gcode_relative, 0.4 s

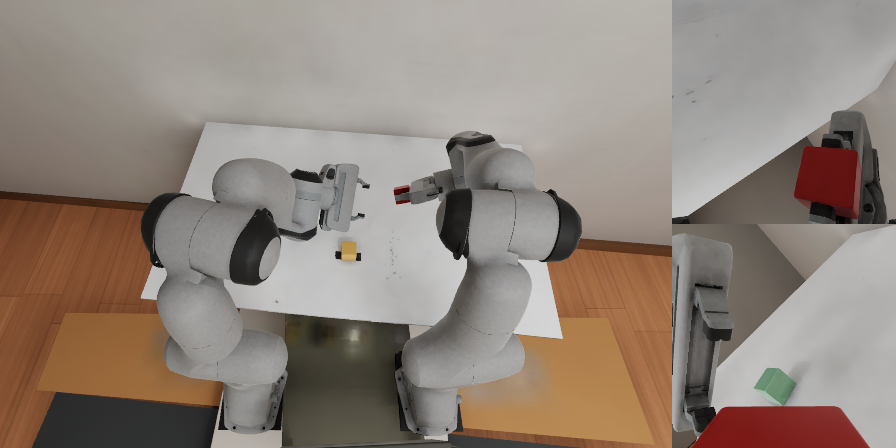R 490 -175 154, -4 93 -36, 70 -23 -67, 46. L 458 -60 168, 7 -93 -36, 82 -15 55, 77. Camera -134 26 1067, 49 0 -87, 1 -100 1

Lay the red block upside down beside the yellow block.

T1 G91 G1 X-5.1 Y5.7 Z7.5 A6.4 B0.5 C-0.2 S1.0
T2 G91 G1 X4.4 Y-11.2 Z0.0 A-6.0 B-2.7 C-2.4 S78.0
